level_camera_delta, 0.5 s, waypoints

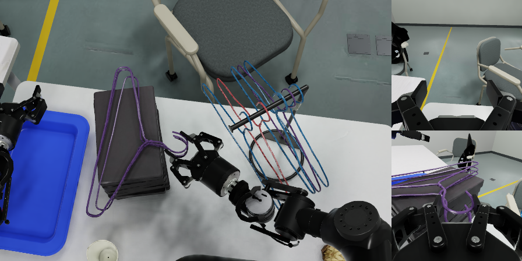R -47 1019 345, -73 24 64, 64 -5 76, 54. L -426 978 480, 7 29 95, 100 0 -7, 87. Camera 1250, 0 94 35, 100 0 0

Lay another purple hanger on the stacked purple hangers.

R497510503500500500484 L500500500500500500500
